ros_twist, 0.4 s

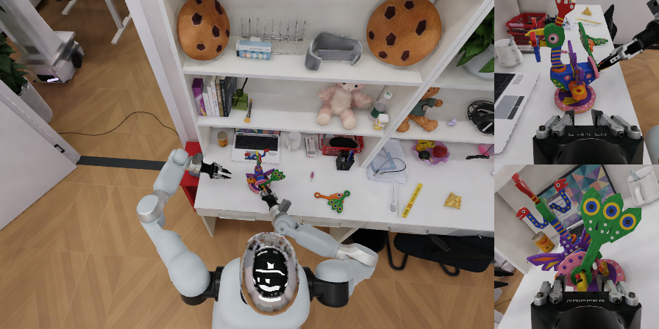R 531 -32 110, 86 30 -41, 4 -84 -54, 49. L 585 153 141, -1 -83 -55, -100 1 1, 28. Camera -86 42 1442, 49 1 -87, 0 -100 -1

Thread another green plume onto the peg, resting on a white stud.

right_twist: {linear: {x: -0.102, y: -0.036, z: 0.049}, angular: {x: 0.00, y: 0.00, z: 0.00}}
right_gripper: {position: 0.049}
left_twist: {linear: {x: 0.000, y: 0.000, z: 0.000}, angular: {x: 0.00, y: 0.00, z: 0.00}}
left_gripper: {position: 0.028}
